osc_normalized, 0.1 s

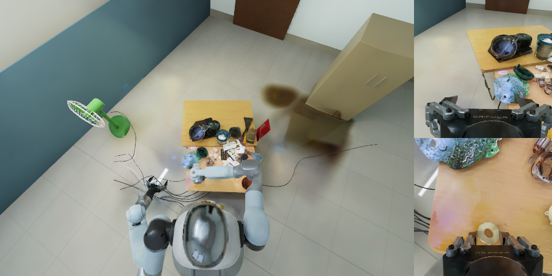R 315 76 35, 0 0 -100, 18 -98 0, 38. L 300 331 250, 79 -21 -58, -25 -97 2, 104. Camera 76 -12 1432, 41 2 -91, 2 -100 -1

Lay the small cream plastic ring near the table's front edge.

[0.001, 0.002, -0.018, 0.000, 0.000, 0.000, 0.41, 0.000, 0.000, 0.000, 0.000, 0.000, 0.000, -1.00]
